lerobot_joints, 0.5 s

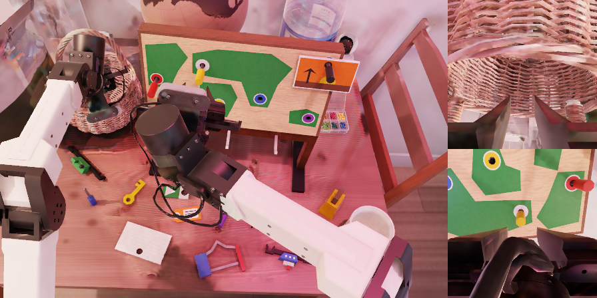R joints 53 115 109 -16 57 24, 437 35 326, 97 -10 -22, 12 99 10, 38. L joints -5 140 133 -45 -16 156, 622 297 130, 61 23 -76, -40 92 -5, 25. Camera 0 4 849, 52 -3 -85, -1 -100 3
{"right_j1.pos": 53.0, "right_j2.pos": 115.1, "right_j3.pos": 108.9, "right_j4.pos": -16.1, "right_j5.pos": 57.0, "right_j6.pos": 24.4, "right_grip.pos": 43, "left_j1.pos": -5.0, "left_j2.pos": 139.9, "left_j3.pos": 133.2, "left_j4.pos": -44.5, "left_j5.pos": -16.0, "left_j6.pos": 156.0, "left_grip.pos": 28}

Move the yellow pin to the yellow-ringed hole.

{"right_j1.pos": 51.7, "right_j2.pos": 116.9, "right_j3.pos": 110.1, "right_j4.pos": -15.3, "right_j5.pos": 56.3, "right_j6.pos": 23.8, "right_grip.pos": 43, "left_j1.pos": -5.0, "left_j2.pos": 139.9, "left_j3.pos": 133.2, "left_j4.pos": -44.5, "left_j5.pos": -16.0, "left_j6.pos": 156.0, "left_grip.pos": 29}
